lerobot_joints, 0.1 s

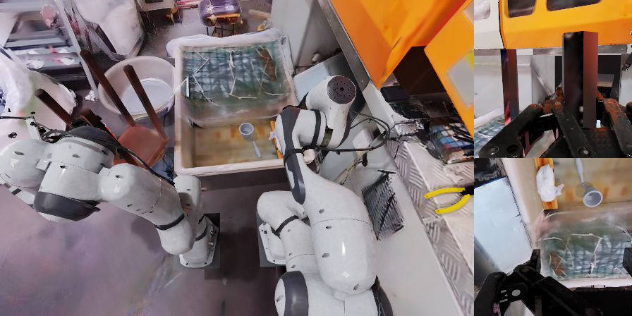R joints -6 -64 -4 -161 -1 126 -11, 346 -238 698, 48 0 -88, 0 100 -1, 88. L joints 86 19 -9 -114 -65 52 -48, 315 495 716, 52 -82 21, -85 -53 2, 33. Camera -193 18 1400, 45 -2 -89, -3 -100 0
{"right_j1.pos": -6.1, "right_j2.pos": -63.6, "right_j3.pos": -4.5, "right_j4.pos": -161.0, "right_j5.pos": -0.8, "right_j6.pos": 126.1, "right_j7.pos": -10.6, "right_grip.pos": 100, "left_j1.pos": 85.5, "left_j2.pos": 18.9, "left_j3.pos": -9.3, "left_j4.pos": -113.5, "left_j5.pos": -65.3, "left_j6.pos": 51.8, "left_j7.pos": -48.5, "left_grip.pos": 37}

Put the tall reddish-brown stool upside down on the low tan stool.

{"right_j1.pos": -6.1, "right_j2.pos": -63.6, "right_j3.pos": -4.5, "right_j4.pos": -161.0, "right_j5.pos": -0.8, "right_j6.pos": 126.1, "right_j7.pos": -10.6, "right_grip.pos": 100, "left_j1.pos": 85.4, "left_j2.pos": 19.2, "left_j3.pos": -9.3, "left_j4.pos": -113.5, "left_j5.pos": -65.1, "left_j6.pos": 52.4, "left_j7.pos": -48.2, "left_grip.pos": 0}
